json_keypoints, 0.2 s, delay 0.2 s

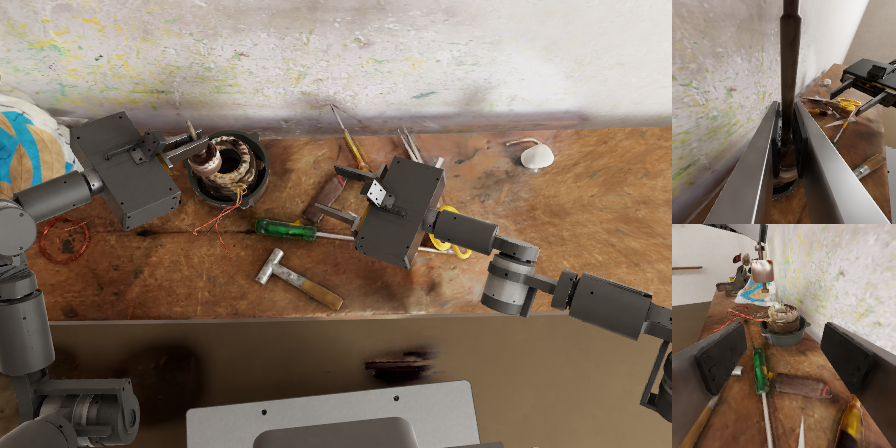R 496 -37 150, 48 84 -25, 86 -50 -1, 64. L 558 161 239, 47 -81 -36, -86 -50 1, 7. Camera 76 0 1195, 33 -3 -94, -10 -100 0
{"right": {"points": [437.9, -138.3, 179.0, 459.8, -16.5, 150.1, 532.2, -58.5, 148.9]}, "left": {"points": [501.7, 258.0, 282.4, 545.9, 154.1, 239.6, 569.6, 167.9, 239.4]}}

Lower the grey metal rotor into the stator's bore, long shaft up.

{"right": {"points": [438.0, -138.2, 179.2, 459.7, -16.3, 150.4, 532.3, -58.4, 149.1]}, "left": {"points": [519.0, 249.3, 271.3, 566.0, 147.2, 228.2, 583.3, 157.2, 228.1]}}
